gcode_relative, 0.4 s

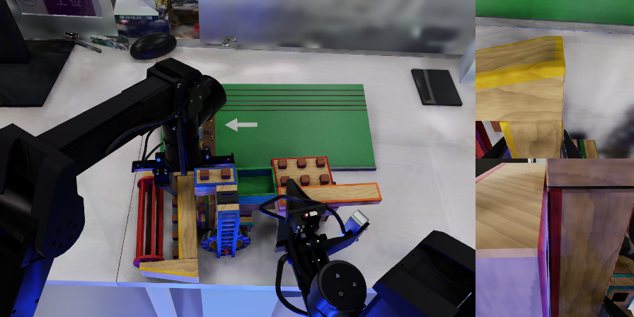R 340 -83 113, 95 32 3, 2 2 -100, 79. L 378 91 40, -14 -3 -99, 18 -98 0, 31. Camera -1 -2 701, 57 1 -82, 8 -100 4

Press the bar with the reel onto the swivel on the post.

T1 G91 G1 X0.3 Y-1.6 Z0.9 A0.1 B0.1 C-0.5 S38.5
T2 G91 G1 X-1.2 Y-0.2 Z0.0 A-0.6 B-0.2 C0.0 S46.5
